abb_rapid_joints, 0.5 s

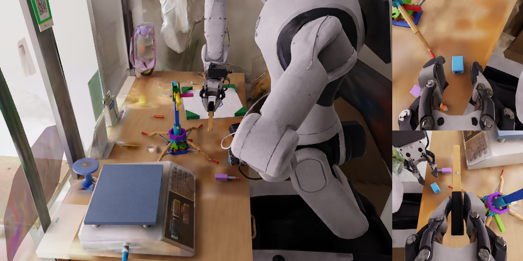R joints 35 -71 -82 -121 -13 2 -40, 264 -38 176, 2 86 -51, 100 -1 2, 20. L joints 28 -40 49 -116 41 35 23, 166 70 57, 41 -76 -50, -88 -47 0, 40. Camera 245 1013 825, 6 -81 -58, -100 -7 0
T_ROB_R: MoveAbsJ [35.0,-70.5,-82.2,-121.2,-12.8,2.3,-40.1], vmax, fine, tool0;
T_ROB_R: g_MoveTo 20.1;
T_ROB_L: MoveAbsJ [28.4,-39.5,48.6,-116.3,41.4,34.7,22.6], vmax, fine, tool0;
T_ROB_L: g_MoveTo 40.0;

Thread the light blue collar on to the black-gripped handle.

T_ROB_R: g_MoveTo 3.3;
T_ROB_L: MoveAbsJ [31.5,-43.5,46.1,-111.0,39.3,34.3,23.9], vmax, fine, tool0;
T_ROB_L: g_MoveTo 40.5;
